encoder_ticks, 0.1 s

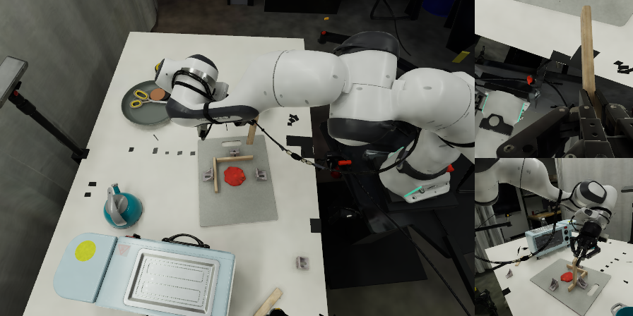R joints 8 58 -40 -69 15 72 134, 493 -209 179, -75 5 -66, 15 -96 -24, 10. Camera 585 343 930, -4 -48 -88, -100 8 0
2138,2703,1590,1258,2214,2871,3572,10

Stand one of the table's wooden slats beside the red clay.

2163,2590,1602,1113,2237,2951,3454,0
